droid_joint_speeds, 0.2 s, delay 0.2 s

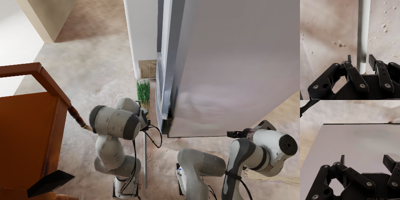R joints -18 -92 -36 -158 -24 95 -28, 141 -440 383, 47 0 -88, 1 100 0, 87. L joints -10 6 -12 -159 -52 165 29, 350 89 22, 0 -24 -97, 0 97 -24, 45. Camera -176 39 1238, 54 0 -84, -3 -100 -2

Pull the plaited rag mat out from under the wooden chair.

[0.00, 0.00, 0.00, 0.00, 0.00, 0.00, 0.00, 0.00, 0.05, -0.35, 0.09, -0.11, 0.35, -0.24, -0.25, 0.48]
